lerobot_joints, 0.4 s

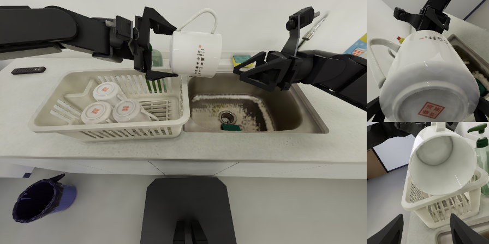R joints -52 60 61 -105 -99 43 26, 467 -123 227, 2 99 -11, 94 -6 -34, 50. L joints 91 -48 -99 104 31 -23 27, 510 38 248, -3 -98 -17, -69 15 -71, 90. Torso joints 78. Base. Camera 220 24 413, 51 -1 -86, -2 -100 0
{"right_j1.pos": -52.2, "right_j2.pos": 60.0, "right_j3.pos": 61.0, "right_j4.pos": -105.0, "right_j5.pos": -98.8, "right_j6.pos": 43.0, "right_j7.pos": 26.0, "right_grip.pos": 50, "left_j1.pos": 90.7, "left_j2.pos": -47.6, "left_j3.pos": -99.0, "left_j4.pos": 103.9, "left_j5.pos": 30.7, "left_j6.pos": -23.4, "left_j7.pos": 27.1, "left_grip.pos": 90, "t1.pos": 78.1, "forward.pos": 0.0, "left.pos": 0.0, "turn_left.pos": 0.0}

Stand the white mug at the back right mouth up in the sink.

{"right_j1.pos": -52.2, "right_j2.pos": 59.1, "right_j3.pos": 60.5, "right_j4.pos": -107.6, "right_j5.pos": -99.7, "right_j6.pos": 39.6, "right_j7.pos": 24.2, "right_grip.pos": 50, "left_j1.pos": 87.3, "left_j2.pos": -47.6, "left_j3.pos": -97.3, "left_j4.pos": 104.6, "left_j5.pos": 31.0, "left_j6.pos": -20.1, "left_j7.pos": 27.7, "left_grip.pos": 49, "t1.pos": 78.1, "forward.pos": 0.0, "left.pos": 0.0, "turn_left.pos": 0.0}
